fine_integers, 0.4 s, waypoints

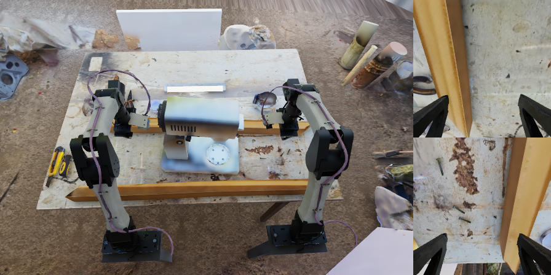R 404 -310 125, 0 -1 -100, 100 -5 0, 76. L 436 338 128, 12 -1 -99, -99 6 -12, 75. Camera -102 41 976, 49 -3 -87, -4 -100 1
40416,-30970,12494,22717,21526,-101,7563,43609,33824,12804,-20967,22253,-1303,7526

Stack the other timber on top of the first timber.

47341,-30380,9690,22875,21539,-325,7602,51323,32954,9628,-20872,22227,-1495,7560
